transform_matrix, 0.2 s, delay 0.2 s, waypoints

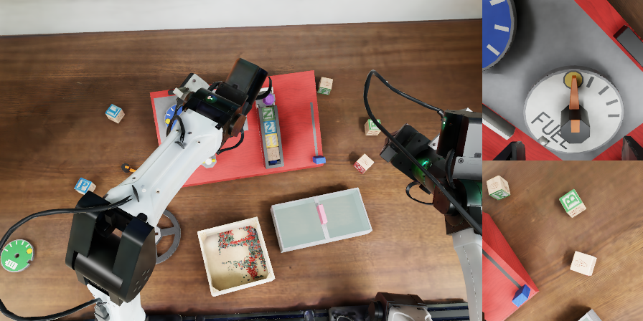R 289 -286 231, 60 -7 -80, -50 -82 -30, 87. L 424 54 148, 50 8 -86, 70 -63 34, 49. Camera 34 36 895, 36 -2 -93, -4 -100 1
right matrix: 0.630 -0.498 0.596 0.289 -0.575 -0.815 -0.074 -0.286 0.523 -0.296 -0.800 0.231; gripper: 0.087
left matrix: 0.515 0.699 0.496 0.424 0.775 -0.627 0.081 0.054 0.367 0.343 -0.865 0.148; gripper: 0.049

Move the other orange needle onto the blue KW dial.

right matrix: 0.632 -0.497 0.595 0.289 -0.571 -0.817 -0.076 -0.286 0.524 -0.292 -0.800 0.230; gripper: 0.088
left matrix: 0.517 0.697 0.497 0.427 0.773 -0.629 0.078 0.047 0.367 0.344 -0.865 0.138
